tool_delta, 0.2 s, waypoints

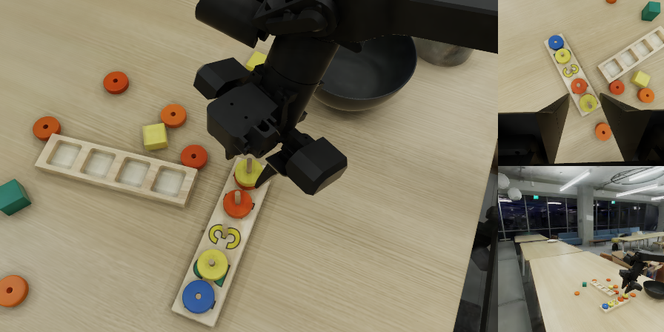R -5 469 235, -33 89 -30, -67 0 74, 47. Camera 549, -1 89 45, 100 1 0

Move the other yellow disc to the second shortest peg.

R494501504500500500501
